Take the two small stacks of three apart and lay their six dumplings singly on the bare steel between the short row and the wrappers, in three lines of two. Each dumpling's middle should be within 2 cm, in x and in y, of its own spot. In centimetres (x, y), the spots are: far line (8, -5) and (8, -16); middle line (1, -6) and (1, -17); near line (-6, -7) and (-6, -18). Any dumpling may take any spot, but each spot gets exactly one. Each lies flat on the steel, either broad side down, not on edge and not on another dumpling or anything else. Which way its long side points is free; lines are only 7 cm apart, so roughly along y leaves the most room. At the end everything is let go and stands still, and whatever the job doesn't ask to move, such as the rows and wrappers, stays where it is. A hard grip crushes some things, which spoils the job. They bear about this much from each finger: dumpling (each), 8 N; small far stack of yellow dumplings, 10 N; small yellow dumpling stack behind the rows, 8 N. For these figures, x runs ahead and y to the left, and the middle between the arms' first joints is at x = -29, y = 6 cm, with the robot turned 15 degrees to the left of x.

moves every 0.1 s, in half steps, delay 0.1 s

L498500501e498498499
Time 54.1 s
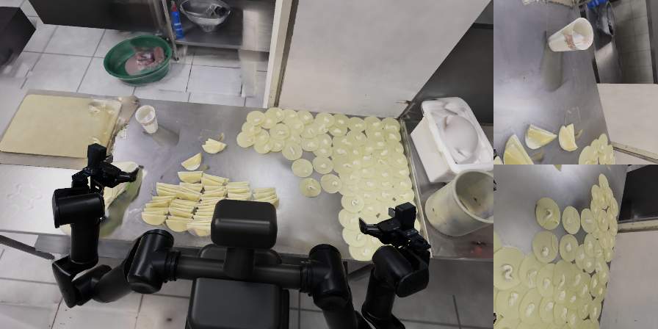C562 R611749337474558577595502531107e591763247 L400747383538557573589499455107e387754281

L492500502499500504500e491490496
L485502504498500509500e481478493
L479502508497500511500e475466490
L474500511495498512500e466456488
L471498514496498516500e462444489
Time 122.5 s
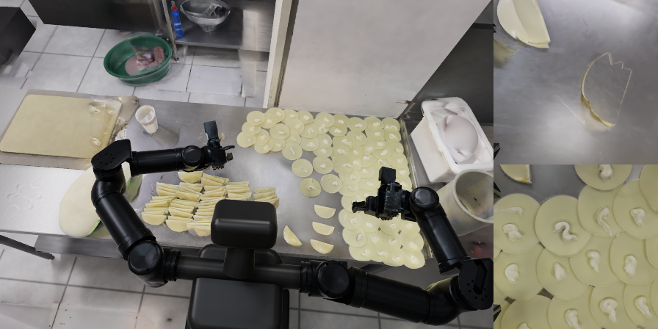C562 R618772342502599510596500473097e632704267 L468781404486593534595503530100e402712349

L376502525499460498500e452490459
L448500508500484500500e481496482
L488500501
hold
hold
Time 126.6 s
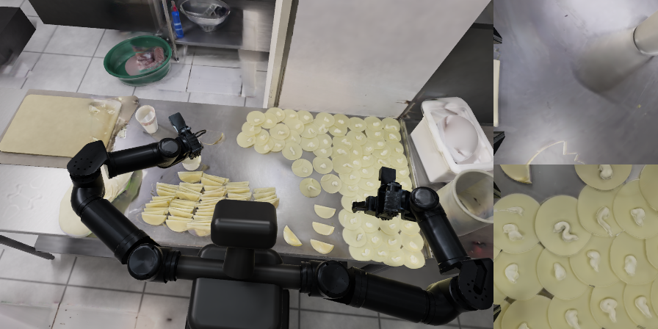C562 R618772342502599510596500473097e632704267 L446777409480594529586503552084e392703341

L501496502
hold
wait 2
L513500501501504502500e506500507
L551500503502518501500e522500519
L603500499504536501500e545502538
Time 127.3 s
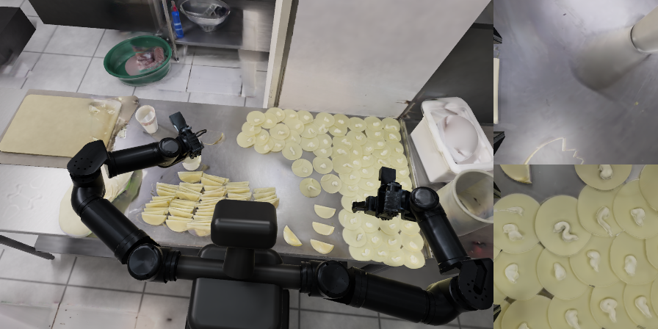C562 R618772342502599510596500473097e632704267 L448776409480593530587502549084e394703343

L652500488505550503500e568504552
L691502470507562502500e591506561
L721504445506572500500e607510560
L734504415504578499500e623512556
L739502387505582497500e633514547
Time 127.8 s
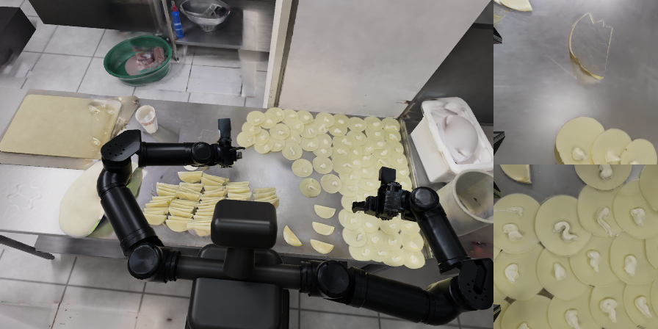C562 R618772342502599510596500473097e632704267 L492776402498591542600502500084e413704355

L728500361505582497500e637516534
L709500339505580497500e638518521
L683496331505574495500e631518509
L648494334503566495500e617518498
L614492354501554496500e599514490
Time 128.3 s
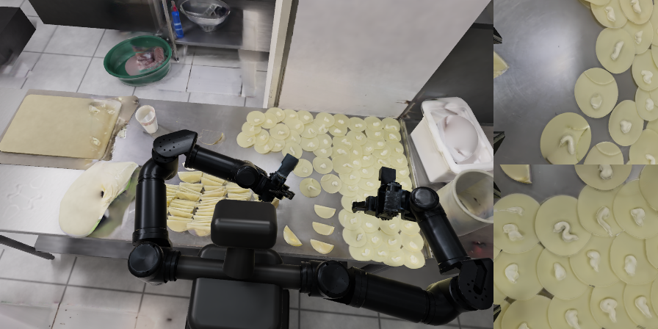C562 R618772342502599510596500473097e632704267 L544775366530588537577501436084e445708362

L581494385501540498500e575510488
L545496430501524498500e545508492
L518500468500510500500e517506495
L504502491
L501502496
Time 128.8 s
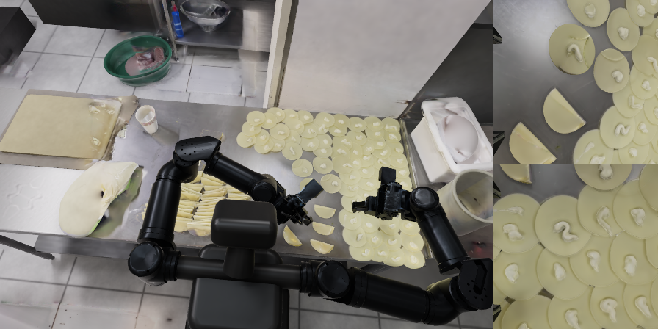C562 R618772342502599510596500473097e632704267 L558773347540586530559500419084e459710360

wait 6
L500512500
L500524500
L500532500
L500534500
L499532498
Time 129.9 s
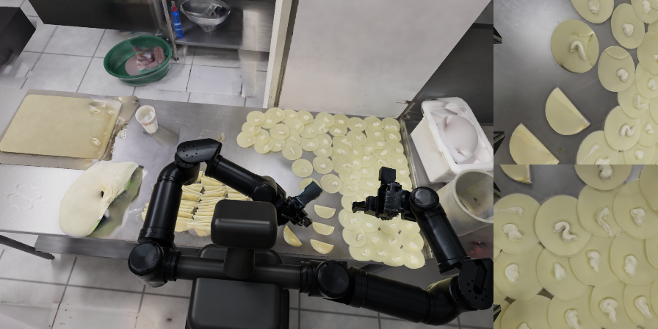C562 R618772342502599510596500473097e632704267 L558777347540587530559500419084e459713360

L498532499
L498532499
L498534499
L499532498e496534493
L499532498
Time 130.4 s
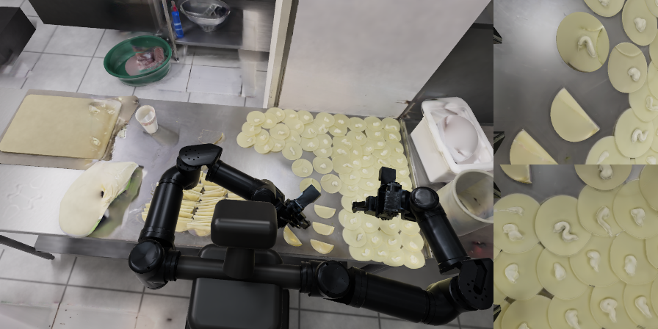C562 R618772342502599510596500473097e632704267 L558785347540587530559501419084e459719359

L499522498
L498514501
L498510499500500500514
L498508499500500500514e495514497
L498504501500500500511e495512497
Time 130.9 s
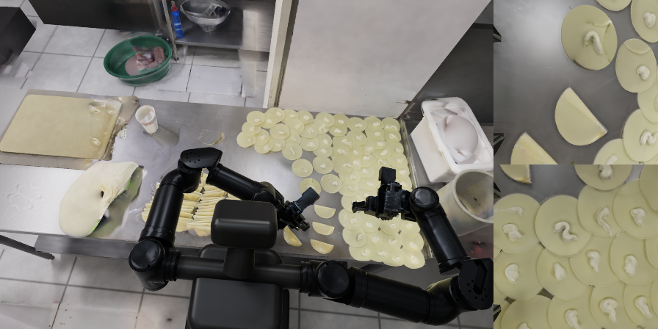C562 R618772342502599510596500473097e632704267 L558789346540587530559500419091e459723358

hold
L499500504
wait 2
L499488502
L500476500
L502468499
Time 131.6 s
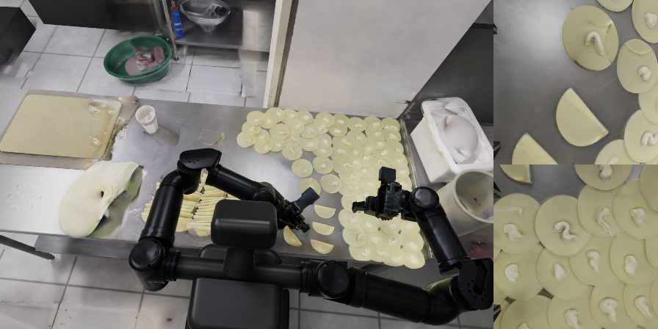C562 R618772342502599510596500473097e632704267 L558788346540587529559500419098e459724358

L502466499
L500466500
L501466502e497494503
L501468502e499494502
L502474499
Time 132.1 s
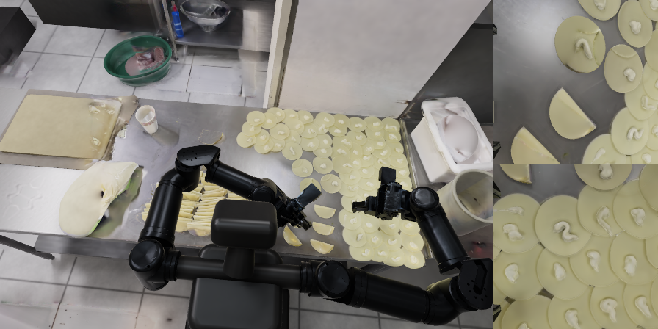C562 R618772342502599510596500473097e632704267 L558780347540587530559500419098e459721358

L501486498
L500494500
hold
hold
L492500510498496501500e492500502
L474502542496484501500e472502505
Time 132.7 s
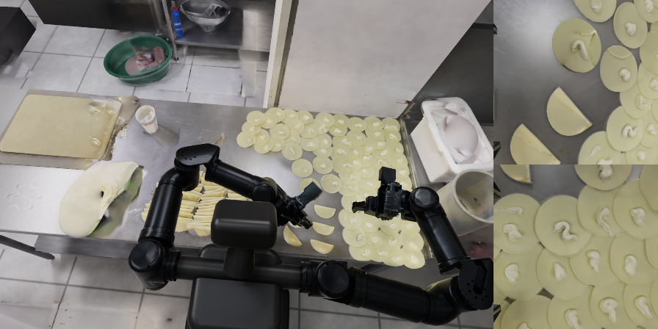C562 R618772342502599510596500473097e632704267 L558778347540587529559500419098e457720359

L444504585492466502500e444504509
L411506623488452503500e417504508
L378508646485440504500e397504503
L343510658483430507500e381502495
L312510656483424507500e372500485
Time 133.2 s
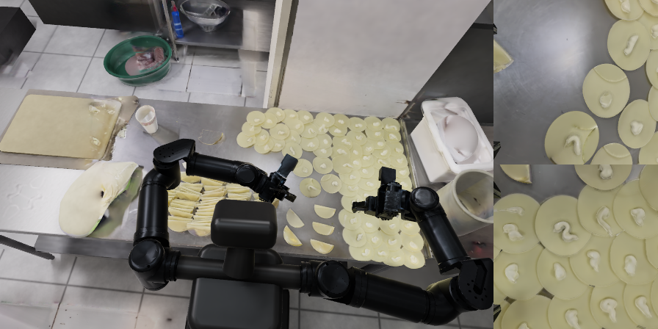C562 R618772342502599510596500473097e632704267 L537779373525591533585496448098e439720359

L288506644483422505500e364498472
L272504625482420503500e367494459
L268500599482422503500e375490451
L275496570485428504500e388488445
L293494547486436502500e404488443
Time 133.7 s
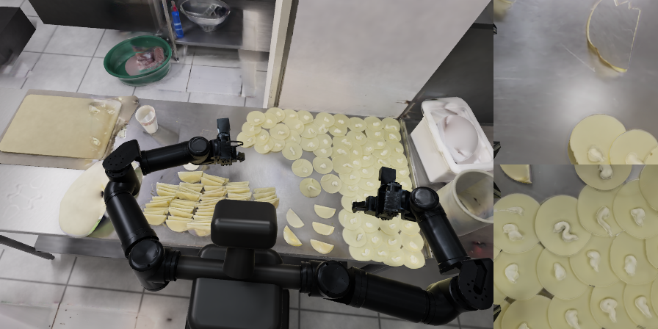C562 R618772342502599510596500473097e632704267 L482780404499597526599497514098e408719351

L327492525488448501500e423488446
L366492511492460500500e445490457
L422494504496476499500e468494471
L469500500498490501500e487498489
L496502499
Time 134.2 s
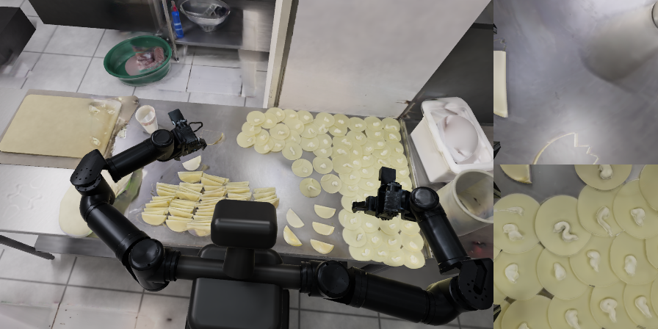C562 R618772342502599510596500473097e632704267 L448778409491598517588500548098e393716341

hold
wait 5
L501512498
L501524498
L499532498
L499534498
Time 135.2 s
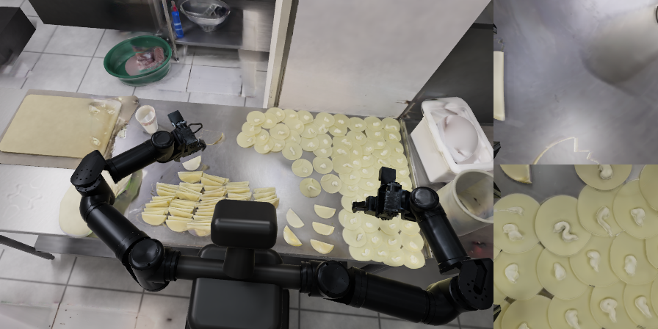C562 R618772342502599510596500473097e632704267 L448781409491598517587500549098e392717340

L499532498e503490503
L501532498500502500500e503486505
L498526501
L499526502
L500520500
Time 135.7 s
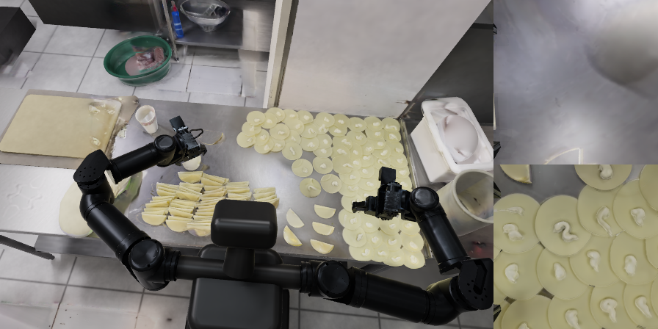C562 R618772342502599510596500473097e632704267 L448788409491598517588500548098e393716341

L499514498
L502506499500502500495
L502504501500502500495e503492503
L502502501500500500494e503492503
L499498502501500502494
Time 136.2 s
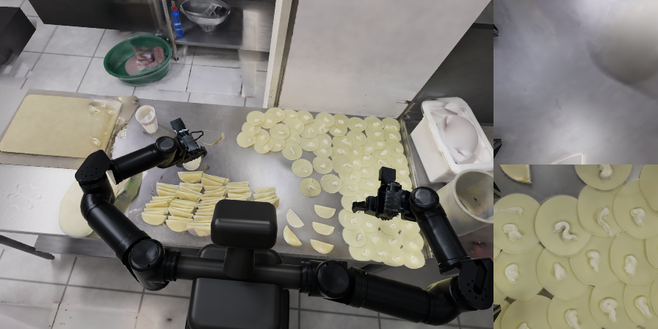C562 R618772342502599510596500473097e632704267 L448791408491598517588500548094e393717341

L501498502500500500494
L502498501500500500494
L502498501500500500494
L502498501500500500494
hold
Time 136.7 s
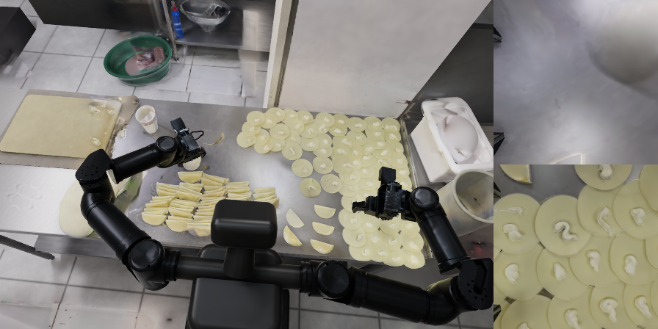C562 R618772342502599510596500473097e632704267 L448791408491598516588500548086e394716342

hold
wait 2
L500488500
L500476500
L500468500
L498466501
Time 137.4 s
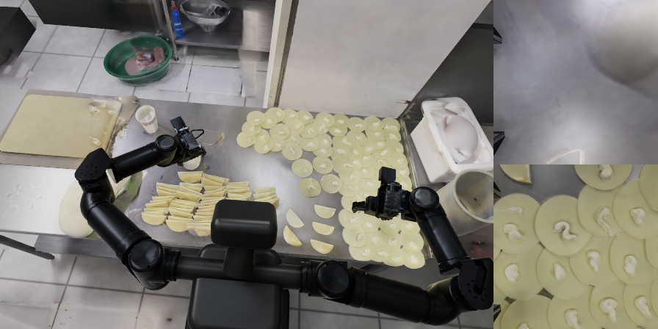C562 R618772342502599510596500473097e632704267 L448788408490598516588501548085e393715342

L499470502
L501470502
L500470500e496474499
L501468502e496470499
L497466503
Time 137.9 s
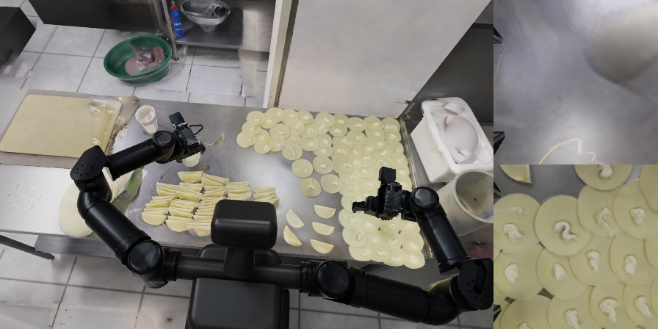C562 R618772342502599510596500473097e632704267 L448781408491598516588500548085e393712341

L496470501
L498484501
L500494500
hold
hold
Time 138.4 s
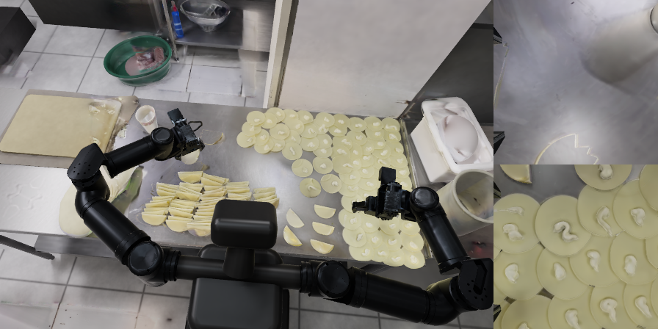C562 R618772342502599510596500473097e632704267 L448777408491598516588500548085e393709342

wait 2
L511498503502504499500e503500503
L546500509506516500500e519500518
L599500513512532499500e543502536
L648500510516546498500e565502551
L684500499520558499500e588500559
L714500480522566498500e605500561
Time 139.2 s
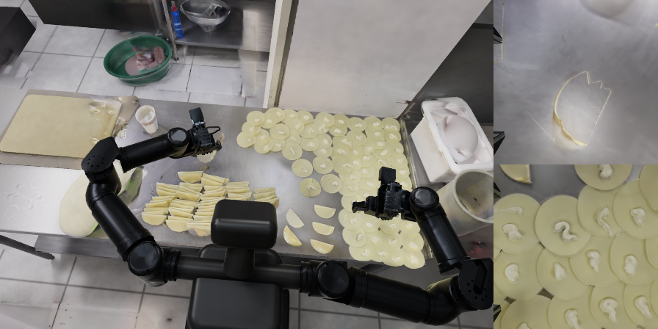C562 R618772342502599510596500473097e632704267 L470776411497596528597496524085e403709349

L732498455522574496500e621500557
L739498426522578496500e631498548
L732498401522578496500e636496536
L718500378520576497500e637494524
L690500367518572497500e629494509
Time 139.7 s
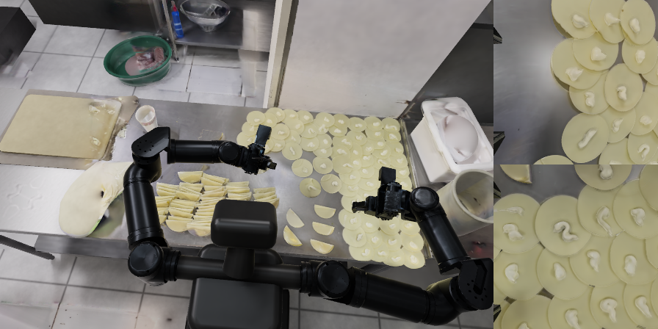C562 R618772342502599510596500473097e632704267 L528775395525588540591493458085e432709360

L658502365516566498500e616494500
L623504378514554498500e597496493
L586506403511540501500e574498491
L548504440504524501500e545498492
L519502476502510499500e518498497
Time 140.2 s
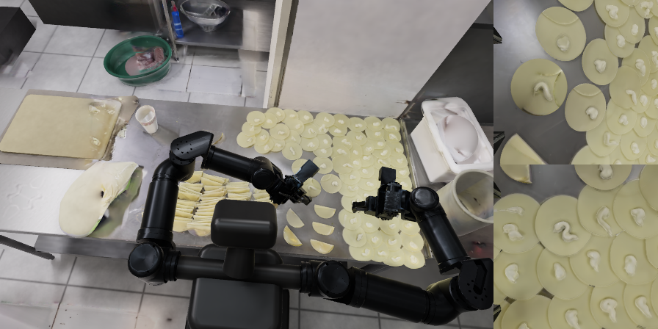C562 R618772342502599510596500473097e632704267 L561775366545583533561499421085e456708361

hold
hold
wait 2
L502514499
L502526499
L499534498
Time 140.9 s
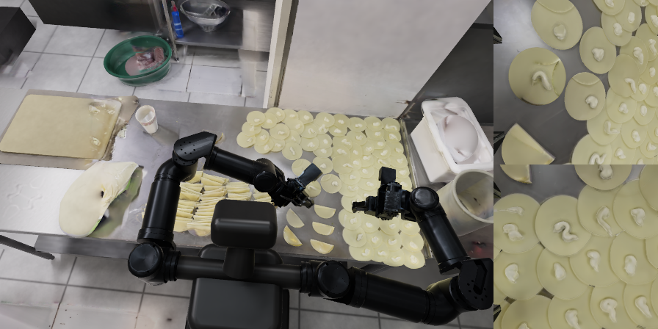C562 R618772342502599510596500473097e632704267 L563777365546582533559500419085e458708360

L499534496
L499534496e501538496
L499534498e498542494
L499530496
L498526499
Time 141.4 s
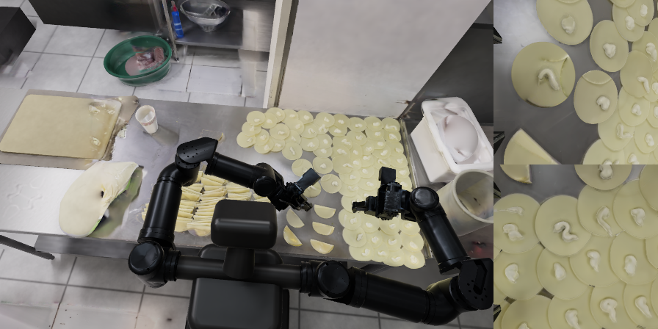C562 R618772342502599510596500473097e632704267 L563784365546583533559500419085e459715359

L498522501
L498518501
L500514500e498528494
L498512499499500502514e499526496
L497508497496498501514
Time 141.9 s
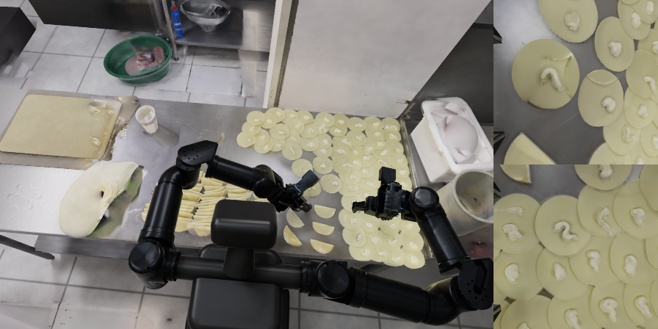C562 R618772342502599510596500473097e632704267 L563788365546583533558501419086e459718359

L500500500500498500511
hold
hold
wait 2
L500488500
L500476500
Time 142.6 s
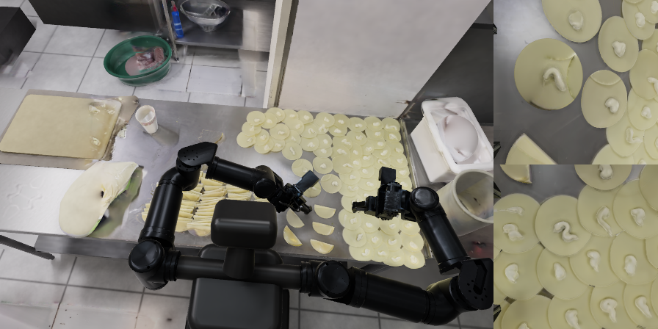C562 R618772342502599510596500473097e632704267 L562788364545583533559500419098e459720359

L499468502
L499468504
L499468504
L499470502
L499482502e496502501
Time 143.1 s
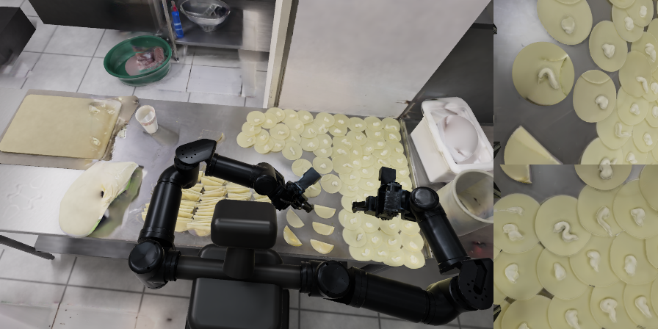C562 R618772342502599510596500473097e632704267 L563782364545583533559500419098e458717359

L499492502e496508499
hold
L499502502
L497502505
L497502503
hold
